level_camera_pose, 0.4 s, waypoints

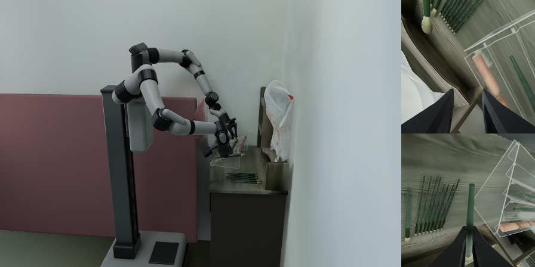R 132 739 1685, 19 82 53, -27 -48 84, 7. L 185 689 1841, 47 81 -34, -50 56 66, 30. Camera 865, 0 34 94, 100 0 0
R533685671519582553473452584007 L546672710547581466450556566030

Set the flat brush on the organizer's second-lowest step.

R533681679513577563469443576000 L545673703546578458461561569032
